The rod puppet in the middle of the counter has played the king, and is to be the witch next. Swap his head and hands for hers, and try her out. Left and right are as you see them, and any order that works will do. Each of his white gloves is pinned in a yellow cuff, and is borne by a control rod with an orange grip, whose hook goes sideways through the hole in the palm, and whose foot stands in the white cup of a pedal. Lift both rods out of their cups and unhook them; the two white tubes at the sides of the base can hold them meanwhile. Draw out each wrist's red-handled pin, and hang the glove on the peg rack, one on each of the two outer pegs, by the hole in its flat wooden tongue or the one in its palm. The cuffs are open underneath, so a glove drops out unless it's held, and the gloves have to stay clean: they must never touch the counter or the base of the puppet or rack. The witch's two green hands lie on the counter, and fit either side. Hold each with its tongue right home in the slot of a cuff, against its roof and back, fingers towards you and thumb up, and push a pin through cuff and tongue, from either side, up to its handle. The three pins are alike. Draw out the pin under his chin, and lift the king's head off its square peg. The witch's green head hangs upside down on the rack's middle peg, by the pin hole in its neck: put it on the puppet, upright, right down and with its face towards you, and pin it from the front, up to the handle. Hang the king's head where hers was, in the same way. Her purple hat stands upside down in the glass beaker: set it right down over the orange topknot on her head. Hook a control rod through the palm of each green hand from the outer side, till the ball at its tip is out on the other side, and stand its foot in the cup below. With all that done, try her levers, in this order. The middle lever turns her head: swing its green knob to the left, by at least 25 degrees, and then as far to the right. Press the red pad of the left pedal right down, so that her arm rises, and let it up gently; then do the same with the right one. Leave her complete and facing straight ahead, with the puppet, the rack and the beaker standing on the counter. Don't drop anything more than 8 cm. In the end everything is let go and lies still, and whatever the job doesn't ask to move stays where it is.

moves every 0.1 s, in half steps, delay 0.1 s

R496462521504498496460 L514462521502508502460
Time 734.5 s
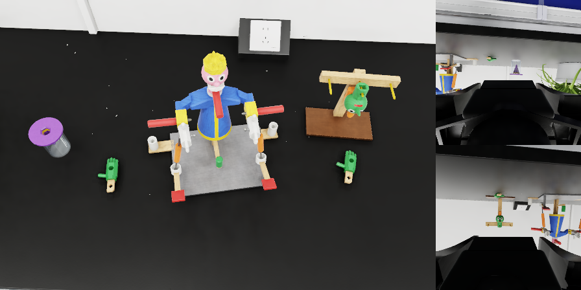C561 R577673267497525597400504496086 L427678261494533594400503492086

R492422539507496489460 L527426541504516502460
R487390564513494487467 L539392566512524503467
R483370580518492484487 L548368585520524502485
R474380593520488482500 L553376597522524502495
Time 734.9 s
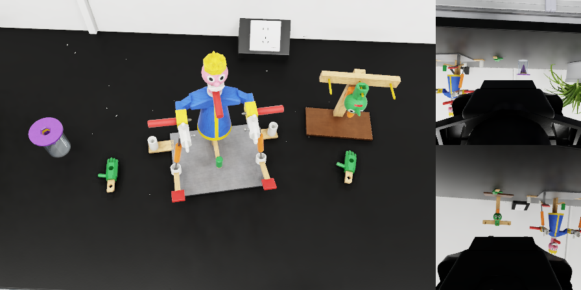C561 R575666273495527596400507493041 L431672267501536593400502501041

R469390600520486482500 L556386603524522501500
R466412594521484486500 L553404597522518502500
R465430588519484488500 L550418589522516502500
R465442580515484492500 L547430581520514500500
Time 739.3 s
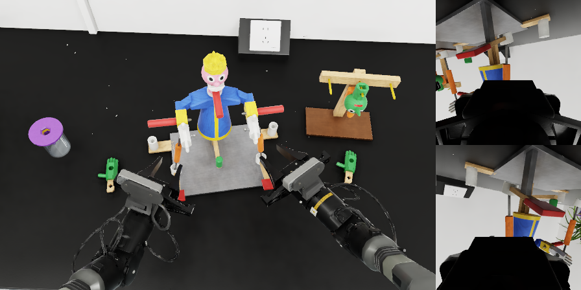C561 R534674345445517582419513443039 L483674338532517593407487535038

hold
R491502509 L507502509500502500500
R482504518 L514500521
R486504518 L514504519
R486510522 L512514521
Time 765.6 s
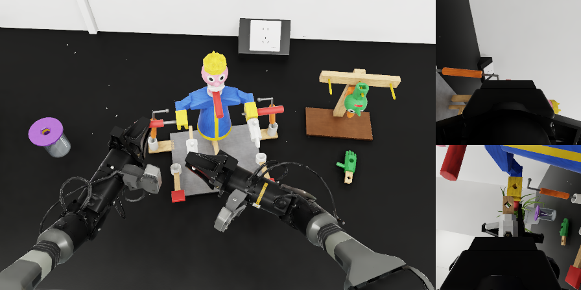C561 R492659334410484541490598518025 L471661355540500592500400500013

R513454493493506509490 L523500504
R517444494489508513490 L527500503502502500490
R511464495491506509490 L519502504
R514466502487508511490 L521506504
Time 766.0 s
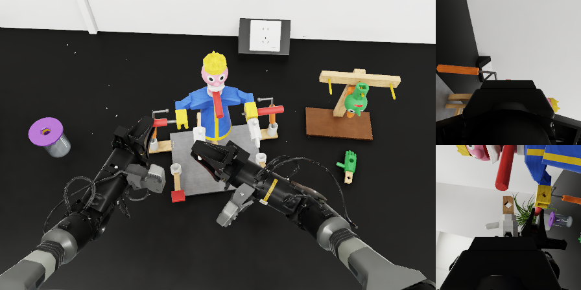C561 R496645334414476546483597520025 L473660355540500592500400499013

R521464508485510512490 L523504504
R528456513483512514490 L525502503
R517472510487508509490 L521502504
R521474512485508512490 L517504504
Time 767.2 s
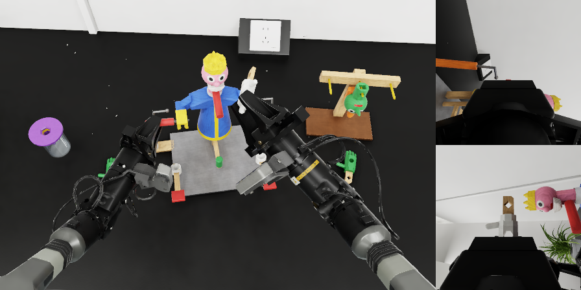C561 R517620343437465569462592512025 L477660356541499591500400499013

R537482524485510514490
R547478529482514516490
R556476532482516518490
R560480534480516518490
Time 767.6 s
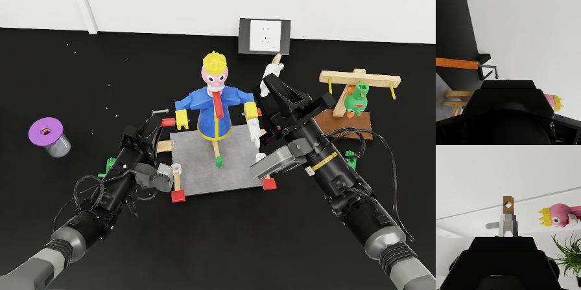C561 R526615347446463576455589511025 L477661356541499591500400499013

R556486532480514518490
R558492532480514516490
R560496532480514516490
R556500530482514516490
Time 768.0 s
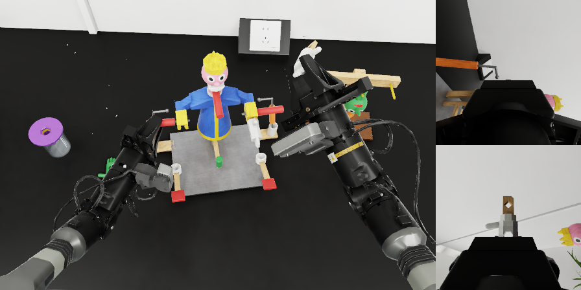C561 R539610352460465585446583509025 L477661356541499591500400499013

R558504530480514516490
R558508530480514516490
R551512529479512514490
R553516528479512514490
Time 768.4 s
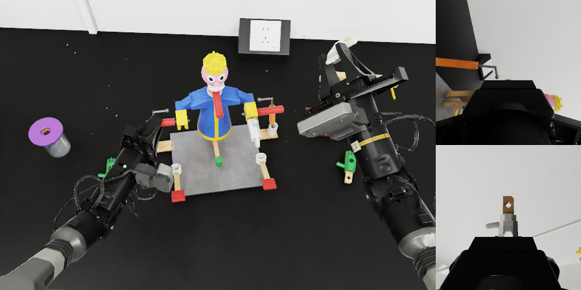C561 R553609357475470592437577508025 L477661356541499591500400499013

R557520528477514515490
R549520525479512512490
R551524523479512512490
R553526522477512515490
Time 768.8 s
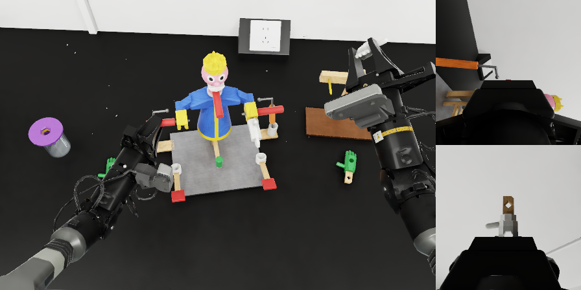C561 R568611361490480598429570507025 L477661356541499591500400499013

R543526521481510510490
R545530521479510512490
R549536521477510515490
R538536520479508510490
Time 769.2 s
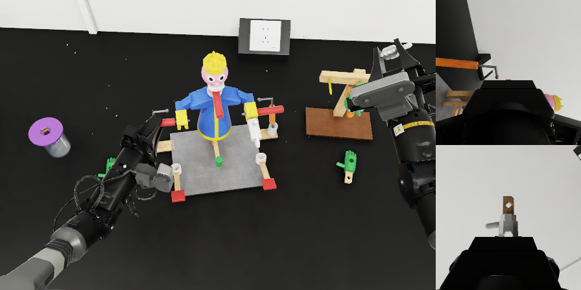C561 R578613363500490599423563507025 L477661356541499591500400499013

R540546520477510513490
R543554521473510515490
R530550521479508510490
R532556519475508513490
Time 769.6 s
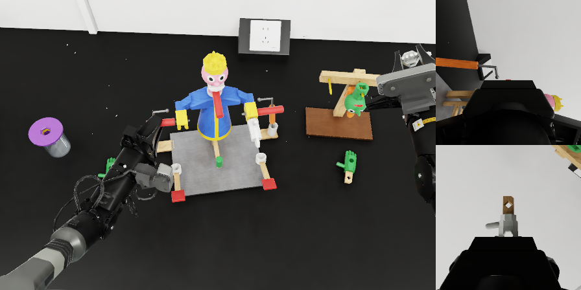C561 R589618364509502600416553507025 L477661356541499591500400499013

R538564518473510513490
R524550515479506508490
R526558515477506511490
R528564515473508515490
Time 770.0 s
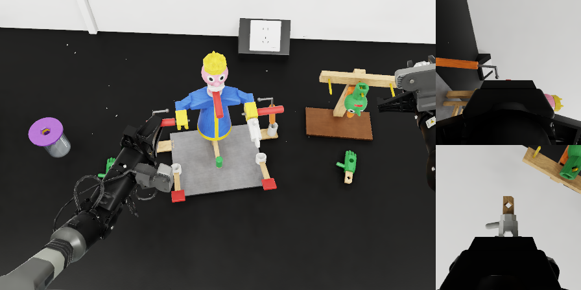C561 R597625364516516598411544507025 L477661356541499591500400499013

R530574515470510521490
R532582513466512524490
R523586512467510526490
R517586510467510526490
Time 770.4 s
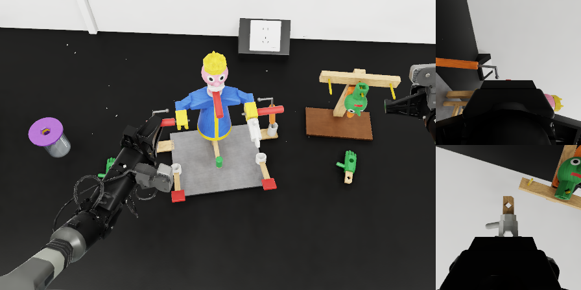C561 R604635365519533592405530509025 L477661356541499591500400499013

R505586510467508526490
R497580510468506524490
R493564509476504517490
R487554511481502510490
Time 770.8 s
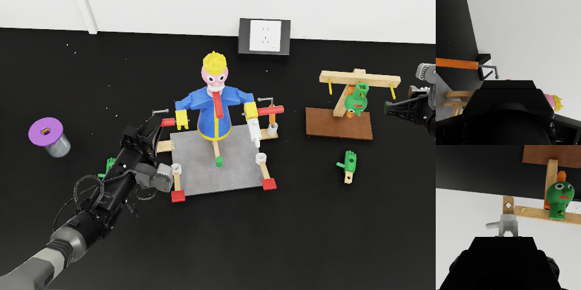C561 R606646365517551584402513512025 L477661356541499591500400499013

R483546514485500508490
R481542514487498506490
R479538512486498504490
R483530508490496499490
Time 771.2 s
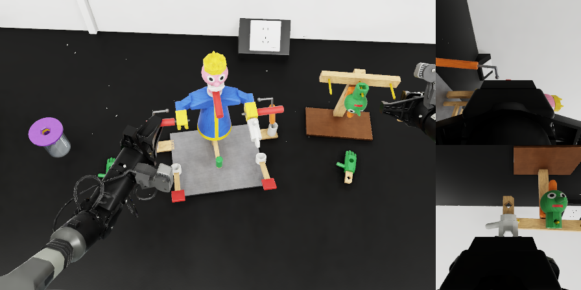C561 R605652366514558580401505514025 L477661356541499591500400499013

R483526510492496497490
R479524510491496495490
R479526512491496495490
R477528513492496497490
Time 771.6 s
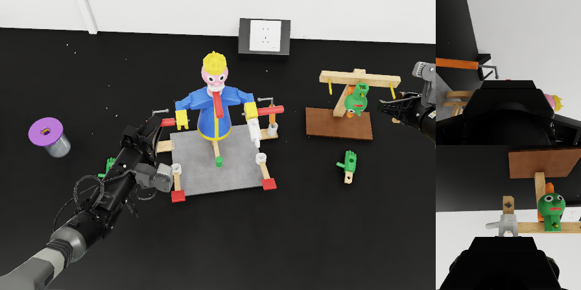C561 R604654367512560579401501515025 L477661356541499591500400499013

R479526510491494495490
R481520508493494493490
R481516506495494490490
R482514504495494490490
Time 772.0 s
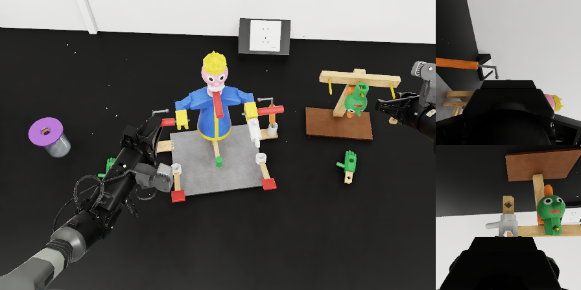C561 R604656368512562578401499516025 L477661356541499591500400499013

R482512504495494490490
R482512504495494490490
R486510504495494490490
R492508501497496492490
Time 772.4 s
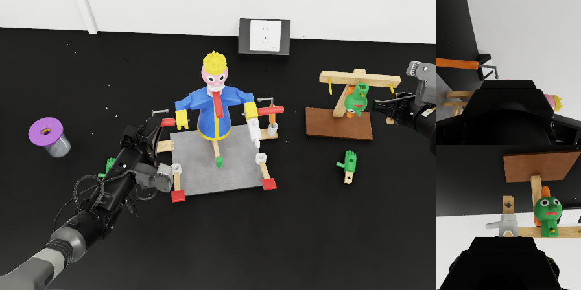C561 R602657368511563577401500514025 L477661356541499591500400499013

R500504500
hold
hold
hold
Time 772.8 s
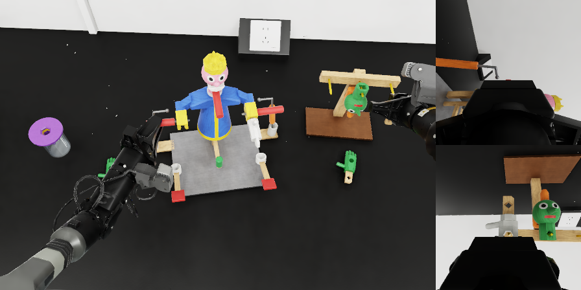C561 R602657368512563577401502513025 L477661356541499591500400499013

R500502504
R501504508
R501504510
R499502512
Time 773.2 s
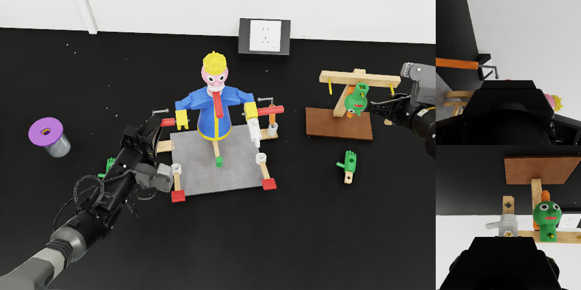C561 R602659369512563576401503513025 L477661356541499591500400499013

R499496508
R498496504
R498496500
R498496500
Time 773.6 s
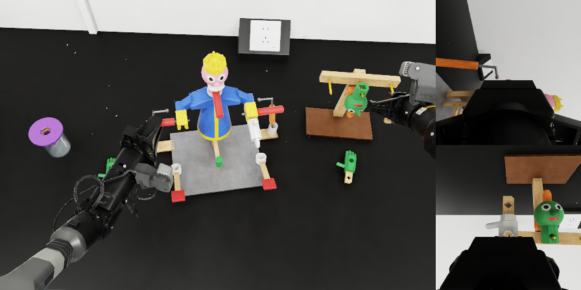C561 R602659370512563577401503512025 L477661356541499591500400499013

R498496500
R498496500
R498496500
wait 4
R500500504
R501500510
R501502512
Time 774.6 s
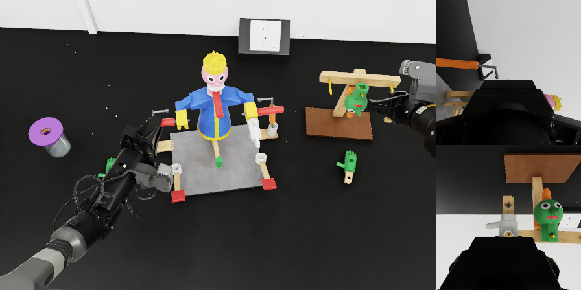C561 R602658370512563577401503512025 L477661356541499591500400499013

R499504512
R499504512
R501504512
R501502508
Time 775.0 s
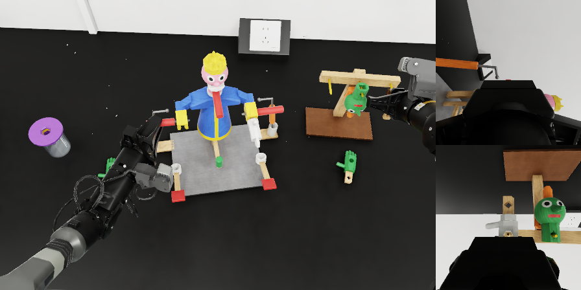C561 R602659373512563577401503512025 L477661356541499591500400499013

hold
hold
hold
hold
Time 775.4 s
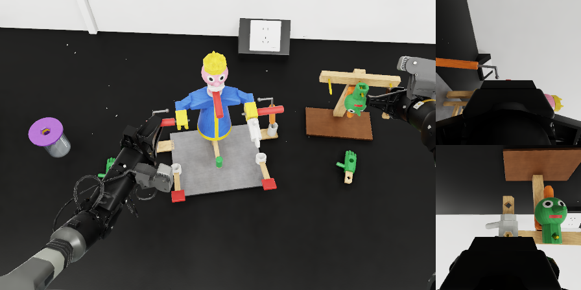C561 R602659373512563577401503512025 L477661356541499591500400499013

R501498508
R502500516
R502502522
R502504522
R502504514
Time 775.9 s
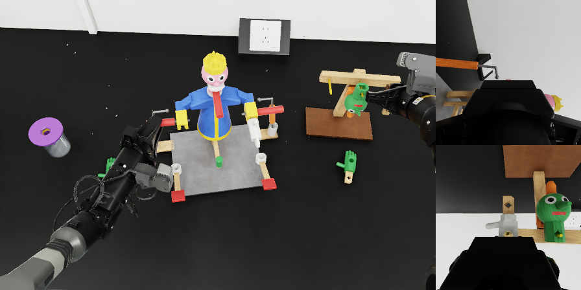C561 R602659376512563577401503512025 L477661356541499591500400499013

R501502512
R502500514
R500498514
R499504508500502502490
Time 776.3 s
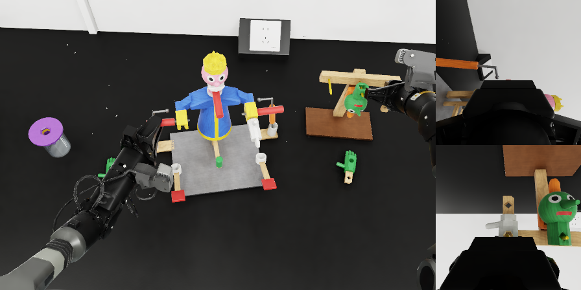C561 R603660379512563577401503512025 L477661356541499591500400499013

R500510502
R500510500
R500508500
R500508498
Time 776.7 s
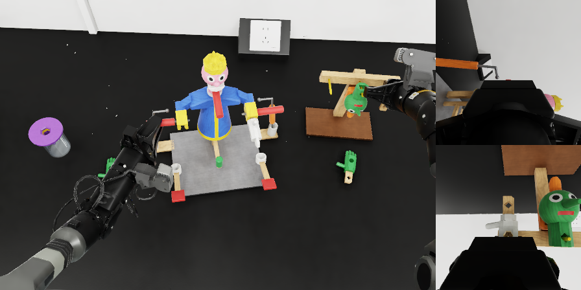C561 R602661380512563577401502513025 L477661356541499591500400499013

R500508498
R500508498
R500508496
R500508496
R500508498
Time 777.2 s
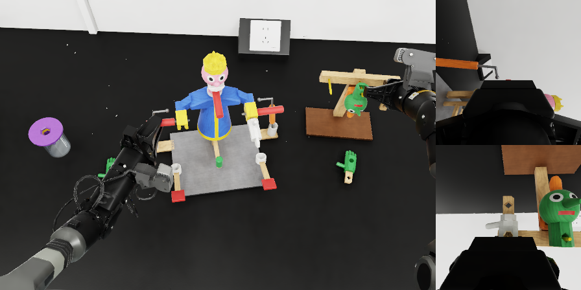C561 R603661380512562577401502513025 L477661356541499591500400499013

R500508498
R500508498
R500508498
R500508498
R500506498
R500506498
R500506498
R500506498
R500506498
R500506498
R500504498
R500504498
R500504500
R500504500
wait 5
R500498500
R500492498
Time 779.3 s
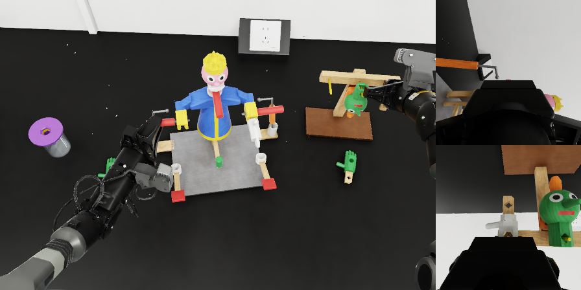C561 R602661380512562577401502513025 L477661356541499591500400499013

R500492500500500500516 L500500500500500498517
R500492502500500500516 L500500500500500500517
R502492502502500500513 L500500500500500500513
R503476508508500499500
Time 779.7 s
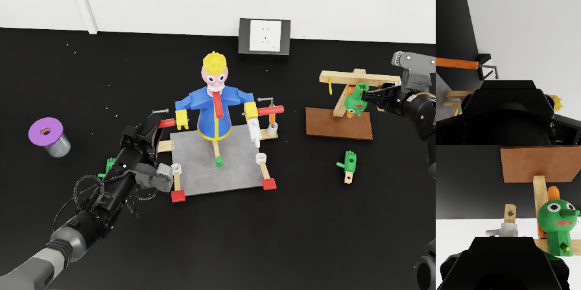C561 R602665379511567573401502513039 L477661356541499591500400499028

R503456510514500496500
R503456510514500498500
R503460510514500498500
R503452490512500499500 L492502483
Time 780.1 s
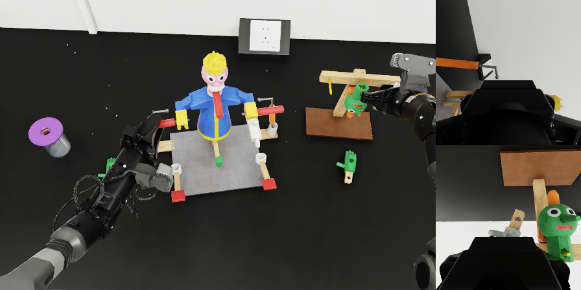C561 R602665379511567573401502513040 L477661356541499591500400499029

R503448470508502499500 L482502466
R499448452 L476502450
R496456448 L476494446
R505460457505498487490 L512488446506508503521
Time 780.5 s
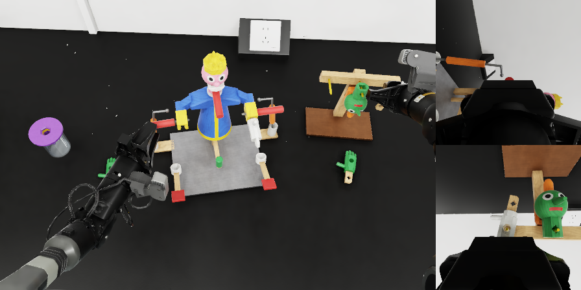C561 R602656374512564576401503513040 L474662351540501592500400502029

R514462466506494477490 L547486449511516507521
R519468476507494471495 L563488453511520509510
R517476486509492469500 L580484463513520507500
R514482496511492469500 L586482472517520504500
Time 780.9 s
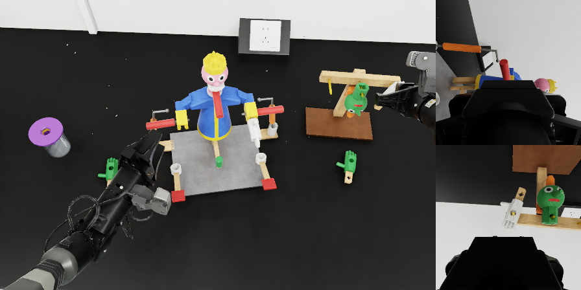C561 R603648368516559579401512511031 L479660344546499589502400498049

R508486501511490471500 L586478480518518502500
R505486506513490470500 L587484486516516500500
R501484510515490468500 L589492488512516499500
R501484510515490470500 L587498490510514497500
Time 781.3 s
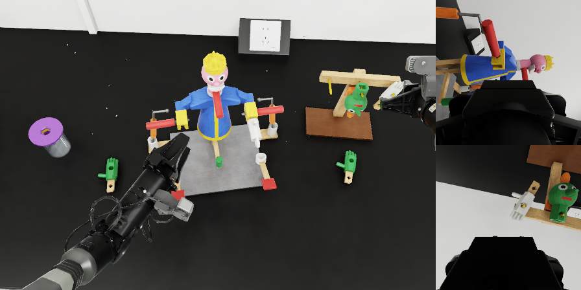C561 R605644368520551584404526507031 L494657341556493583503401489049

R493486513517488470500 L585508491508512497500
R487486513517486470500 L585514491506512497500
R485486514517486472500 L582516491504510498500
R479482512521484468500 L580520493502510500500
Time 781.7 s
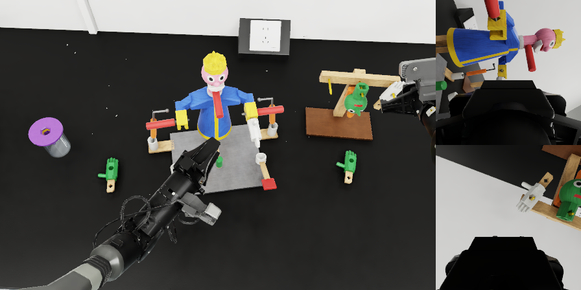C561 R604641369522540589408540504031 L508660340562490578501401486049

R473480513522482465500 L580522497500510502500
R463478512526480461500 L563516507498506504500
R457480511526478461500 L546510515498504504500
R451484507526478461500 L523502512
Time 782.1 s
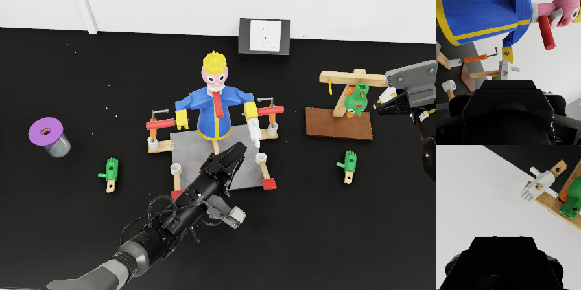C561 R600637371518525595417556501031 L520663340566490574501401486049

R444486504526476463500 L511498505
R440492501524474463500 L506496499
R435496497524472463500 L506496497
R431504494524470465500 L504496498
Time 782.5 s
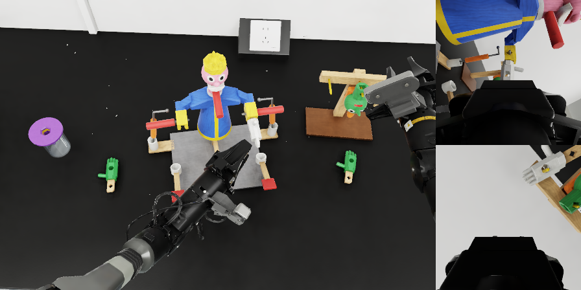C561 R592634371509509599430572499031 L522664341566491574502401487049

R428510490522470465500 L504496498
R424520486520470466500 L504496498
R424528482521470468500 L502496498
R421538478519468470500 L502496498
